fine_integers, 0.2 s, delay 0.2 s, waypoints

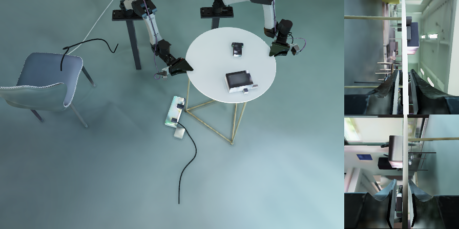R 497 92 680, 76 65 0, 0 0 -100, 18. L 405 556 668, 94 -33 0, 0 1 100, 18. Camera 1505 10 2195, -44 -1 -90, 2 100 -2
49732,9209,67967,-14687,6729,-6687,1789,40499,55560,66783,13456,9618,9462,1842

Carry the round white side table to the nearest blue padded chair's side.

49771,9236,67698,-14891,6860,-6657,1509,40708,55286,66832,13515,9607,9401,1484
